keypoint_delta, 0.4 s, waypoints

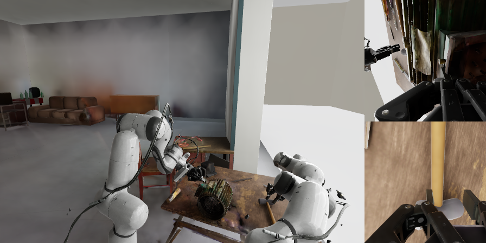R 576 767 1092, -48 88 -1, -87 -48 15, 46. L 134 642 1119, 79 60 -8, -56 78 29, 5. Camera 840, 0 22 98, 100 0 0

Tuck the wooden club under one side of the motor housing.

R495538502498498509506503509 L562461462465530521466543522
